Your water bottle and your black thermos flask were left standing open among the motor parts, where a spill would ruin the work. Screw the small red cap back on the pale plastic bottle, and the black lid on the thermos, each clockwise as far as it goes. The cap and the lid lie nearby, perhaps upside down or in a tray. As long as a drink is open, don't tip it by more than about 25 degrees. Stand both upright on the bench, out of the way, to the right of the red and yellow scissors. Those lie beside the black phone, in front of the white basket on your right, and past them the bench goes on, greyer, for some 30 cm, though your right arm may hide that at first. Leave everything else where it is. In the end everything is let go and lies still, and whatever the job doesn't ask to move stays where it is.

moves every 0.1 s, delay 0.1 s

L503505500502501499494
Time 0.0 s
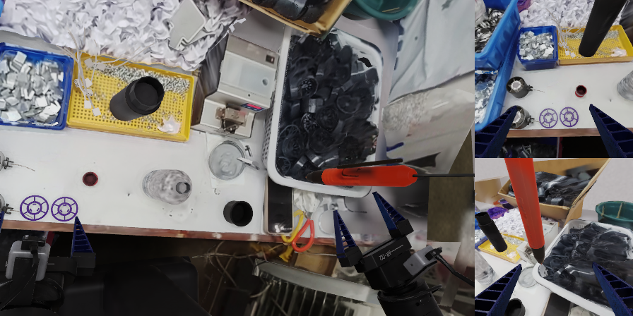C565 R627638238469527591595500532104e649576120 L493671234507560580599501490104e485607116

L507510501505502499494
L515523501509503498480
L522531502513504497483
L526539503514505497476
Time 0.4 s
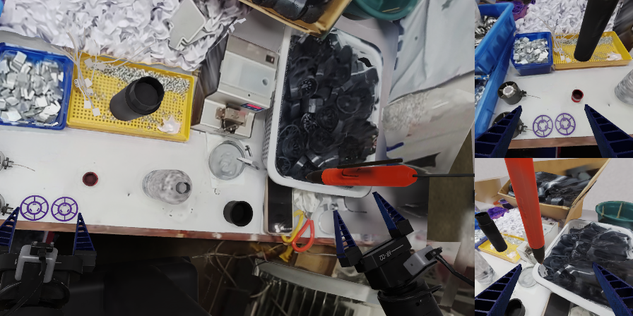C565 R627638238469527591595500532104e649576120 L497676235511549586599501487087e485609118

L527541506515506496484
L525539508512505497484
L522535508510505498491
L516523507507503498493
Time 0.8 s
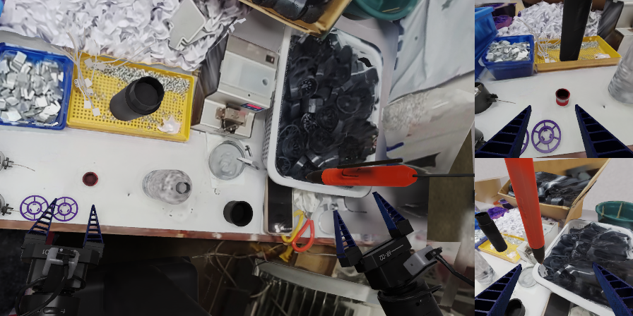C565 R627638238469527591595500532104e649576120 L507691238519530594598500480062e484619127

L509516504504502499500
L505507502
L503503500
L502500500
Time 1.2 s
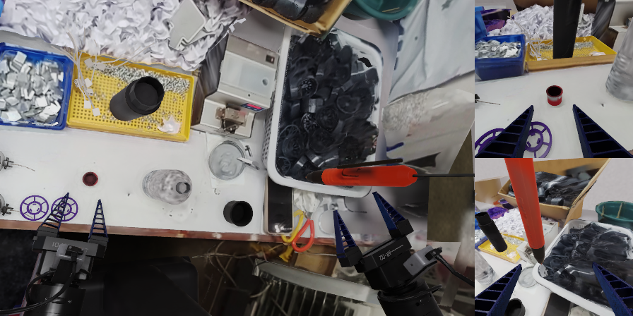C565 R627638238469527591595500532104e649576120 L510697240522524595597500477057e485625135

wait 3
L503503506
L504506512
L505508520500500500488
L505510525499500500488
